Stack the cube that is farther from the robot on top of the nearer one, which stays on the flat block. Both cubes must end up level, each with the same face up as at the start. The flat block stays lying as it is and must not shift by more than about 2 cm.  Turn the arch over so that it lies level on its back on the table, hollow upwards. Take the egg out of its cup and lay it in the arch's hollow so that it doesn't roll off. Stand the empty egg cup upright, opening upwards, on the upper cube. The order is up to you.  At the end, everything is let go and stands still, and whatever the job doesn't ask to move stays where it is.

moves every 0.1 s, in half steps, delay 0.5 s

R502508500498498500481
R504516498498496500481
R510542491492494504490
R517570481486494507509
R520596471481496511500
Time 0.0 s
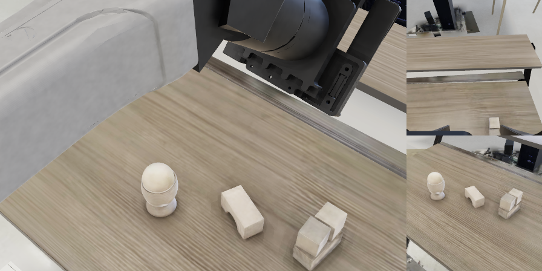C547 R526590348549564559575503434073

R520608469477496513500
R521606473477496515500
R523604475479496513500
R525606473479498513500
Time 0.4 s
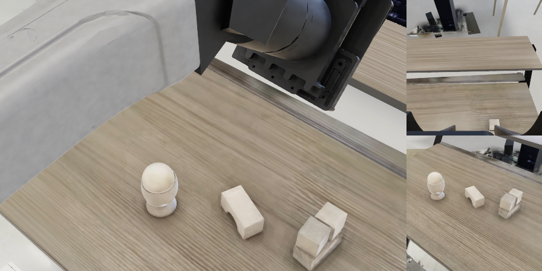C547 R527591348549564559575503434056

R523602473481498513500
R515574481486498509500
R511566485488498509500
R509560489490498509500
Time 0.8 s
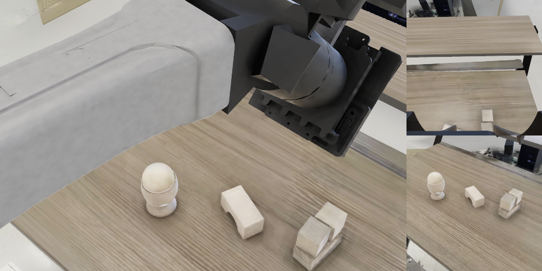C547 R530602343545571554575502434053

R509566489488498509500
R505568486489500511500
R501562486489498511500
R501546488490500509500
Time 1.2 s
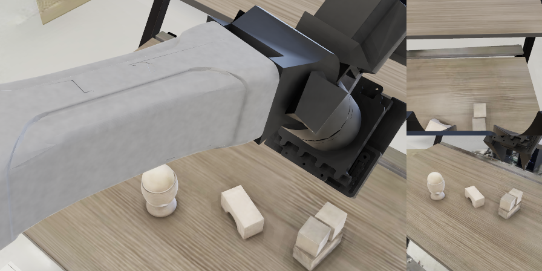C547 R534615339541578547574501433053

R499542490492500506500
R497542490492500508500
R495546488492500508500
R495548486491500511500
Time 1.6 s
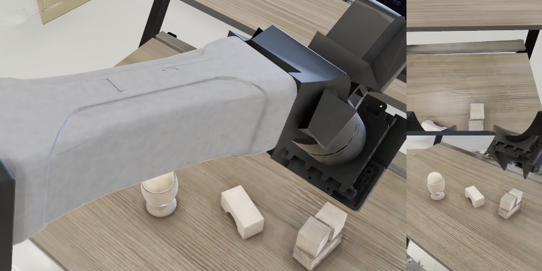C547 R536621339539581544574500433053

R493550486491500511500
R493544486490498509500
R493538488492498508500
R493532488492498506500
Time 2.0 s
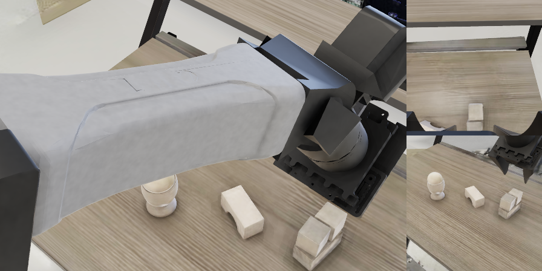C547 R537624339539581543574500433053

R493528488494500506500
R493528488494500506500
R491528488494500506500
R491526490494500506500
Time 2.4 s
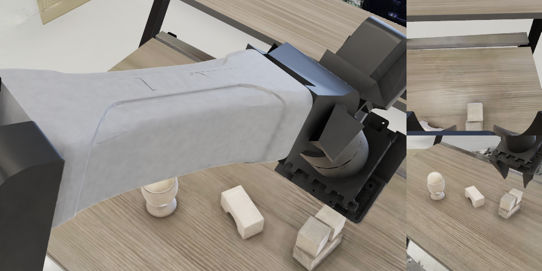C547 R537627338537583542574501433053

R494518492496498504500
R498506498
hold
hold
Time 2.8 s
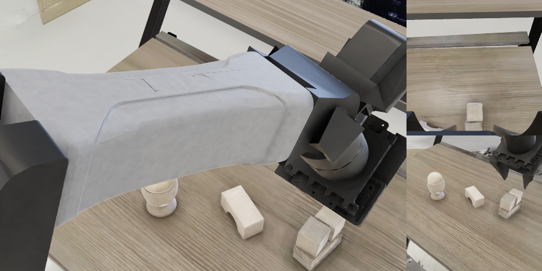C547 R537628338537583542574501433053

hold
R509502510502500498500
R519504521506498494500
R524520529506498494500
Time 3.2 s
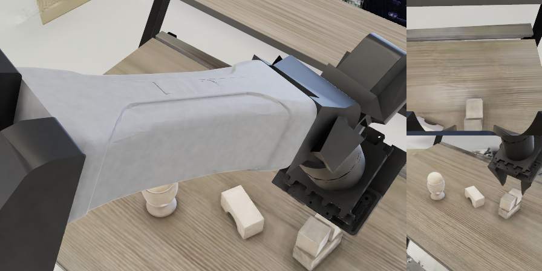C547 R536631337535585540574501433053

R524528531504498496500
R517532527
R513528521
R509522518
R505518516500498498500
R501518514
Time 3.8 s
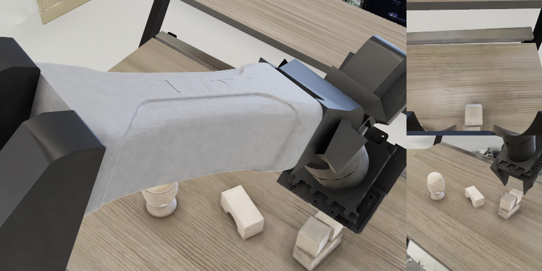C547 R538632339536584541575501433053

R499520512498498502500
R497520510
R496520508498498502500
R496514508
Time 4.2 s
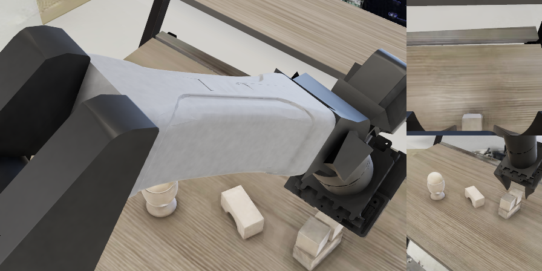C547 R540637341536584541575501433053

R496508508
R496504508
R496502508
R494504506
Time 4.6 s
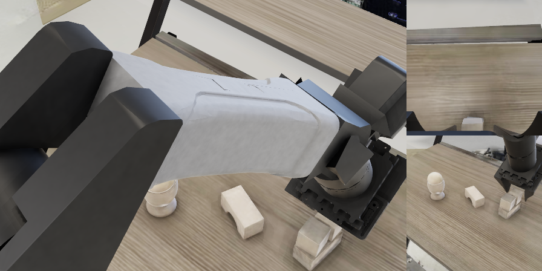C547 R541640341535585540575501434053

R494504506
R494504506
R498502502
hold
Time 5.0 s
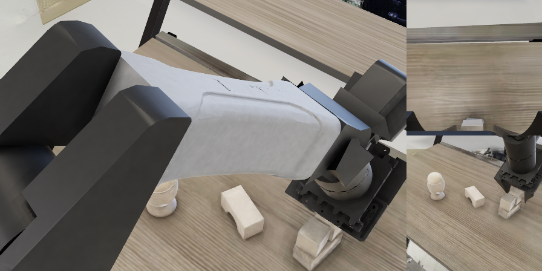C547 R541641342535585540575501434053

hold
hold
R500500500498502500465
R500500498498502500465
R500500500500502500478
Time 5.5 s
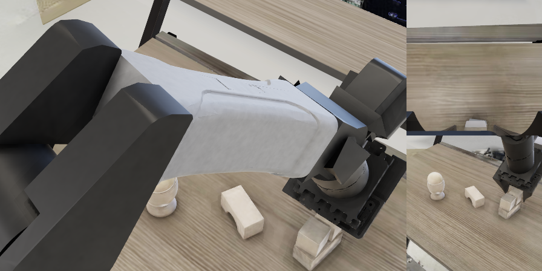C547 R540641343534585541576501435053

R500498500500502500493
R500498498500502500493
R500498498500502500493
R502478500504502496490
R504460502508502492490
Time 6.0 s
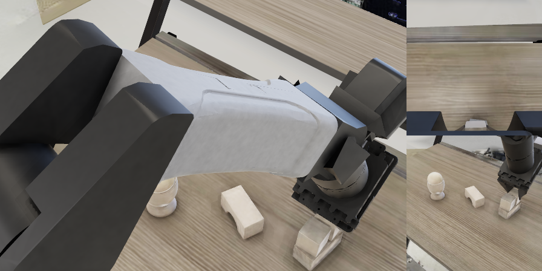C547 R540642343534585541576501435026

R500434498511498487504
R494408494515496483500
R481408483511494485500
R470424470506492492500
R470470468496492502490
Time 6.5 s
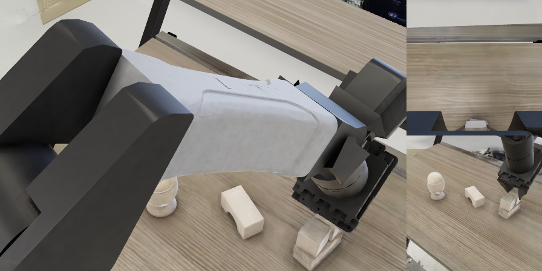C547 R540642343534585541576501435026

R470506470491492511490
R477524473489494513504
R481526475491496513500
R485522479493496510500
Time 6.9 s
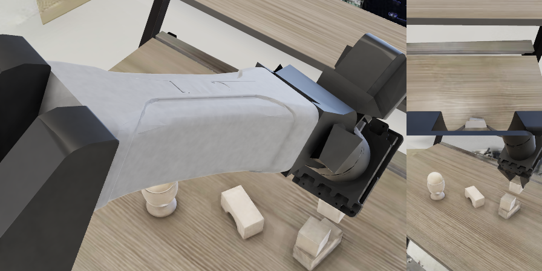C547 R540630342541579546576499435026

R487524483493496510500
R487522487495496510490
R487524489495496510490
R487524487494496508504
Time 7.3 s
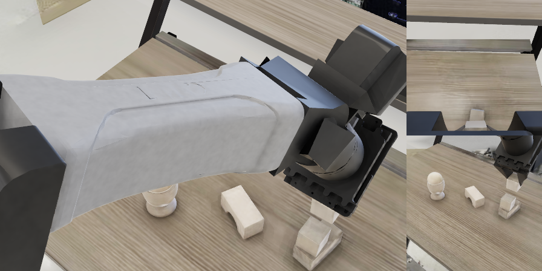C547 R537628340539580545577499436026

R489518487494498508500
R491512488496498506500
R496506492
R496504492498498504490
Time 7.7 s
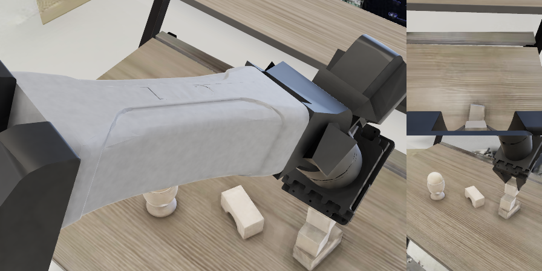C547 R536631339536583543577499437026

R496504492
R496504492498498502504
R496502494
R496502496
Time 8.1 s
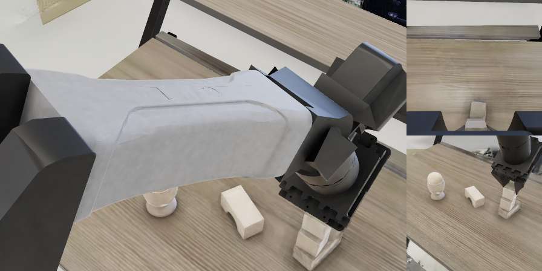C547 R535633338534584542577500437026

R496502498
R498500498500498502490
hold
R500498500502500500504
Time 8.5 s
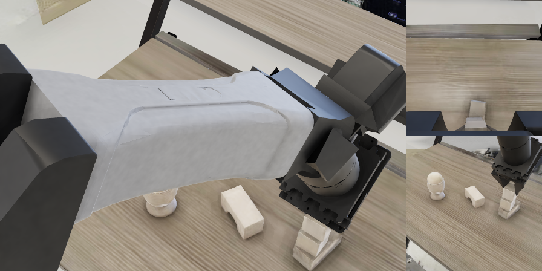C547 R535633337534585542577500437026

hold
hold
hold
R502498502
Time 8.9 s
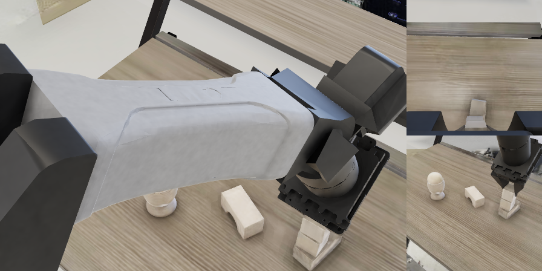C547 R535634337532585542578501438026

R502498502502500498529
R502496502502500498529
R504494504502500498521
R504494504
R504476504506500492500
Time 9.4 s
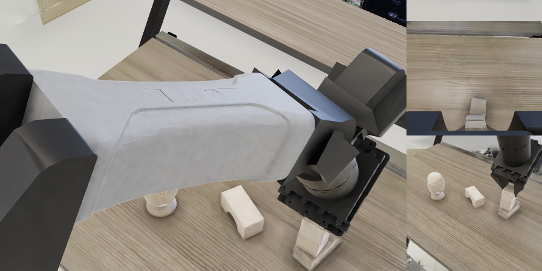C547 R534634337532585542578501438026

R504456504509500487500
R498434500511496481500
R490422499511490479500
R478444499497478488500
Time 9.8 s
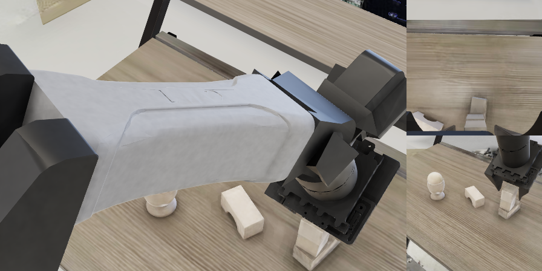C547 R534634336531585541578501438055

R468472500484468499500
R462496508472460508500
R459504518467454512500
R457510520462452510500
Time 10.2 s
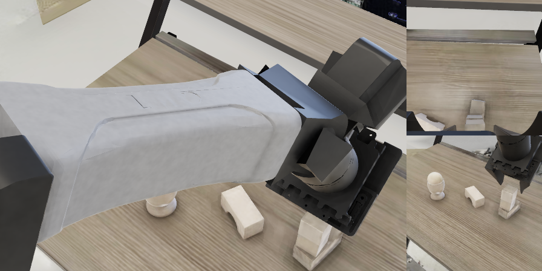C547 R535628337537581546578499438054

R457512518460452510500
R459510514460452506500
R463508512458452502500
R464508510458452498500
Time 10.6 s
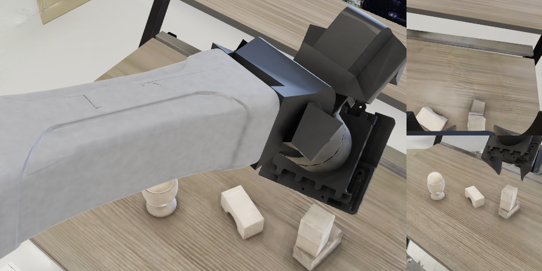C547 R532621338535581548586493449054

R466508510458452496500
R469508512458454494500
R473506512457454490500
R473506514459454486500
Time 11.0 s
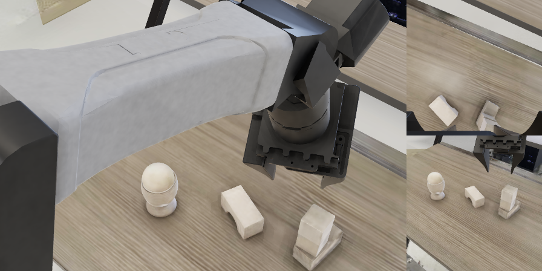C547 R527622343520589542596491473054

R475504513459456484500
R475506515461456484500
R477506519463458482500
R479520515467466488500
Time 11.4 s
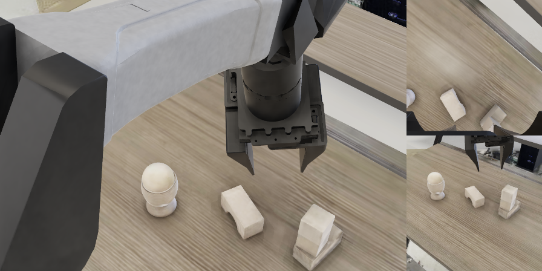C547 R522623348513594530599486499054

R484530509470474492500
R492534502472482496500
R498524500478488495500
R500518502484492497500
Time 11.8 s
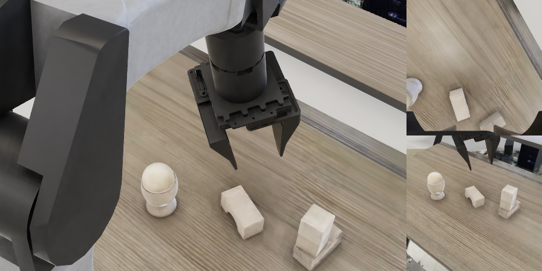C547 R516624353514597518595482525054

R500514502486494497500
R500516502488496499500
R500518502486496499500
R500518502488496501500
